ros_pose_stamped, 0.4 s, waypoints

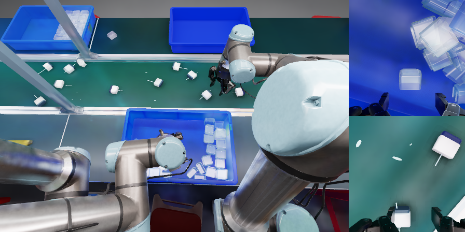R 553 -195 35, -7 8 -99, -79 -61 1, 62. L 285 57 63, 39 16 -91, -38 92 0, 75. Camera 74 -7 765, 41 2 -91, 2 -100 -1
right_pose: {position: {x: 0.5528, y: -0.1947, z: 0.0353}, orientation: {x: -0.896, y: 0.440, z: 0.050, w: 0.019}}
right_gripper: {position: 0.0617}
left_pose: {position: {x: 0.2855, y: 0.0568, z: 0.0625}, orientation: {x: -0.191, y: 0.958, z: 0.041, w: 0.210}}
left_gripper: {position: 0.0754}

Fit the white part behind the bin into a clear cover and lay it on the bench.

right_pose: {position: {x: 0.5558, y: -0.1636, z: 0.0323}, orientation: {x: -0.904, y: 0.424, z: 0.040, w: 0.019}}
right_gripper: {position: 0.0622}
left_pose: {position: {x: 0.2855, y: 0.0568, z: 0.0625}, orientation: {x: -0.191, y: 0.958, z: 0.041, w: 0.211}}
left_gripper: {position: 0.0758}
